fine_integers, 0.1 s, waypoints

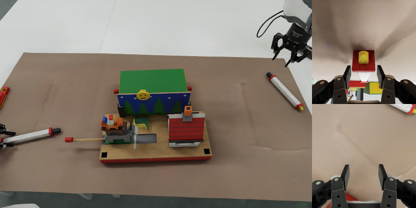R 626 -495 263, 0 0 -100, -71 -70 1, 51. L 347 630 24, 20 -68 -70, 96 29 0, 53. Camera -2 -10 827, 57 2 -82, 4 -100 0
62551,-49523,26323,28927,-12113,-48,5094,34748,62953,2361,14531,19619,-6077,5307

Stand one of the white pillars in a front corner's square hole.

62605,-49527,26326,28922,-12139,-29,5112,34715,63084,2461,14535,19628,-6031,1248
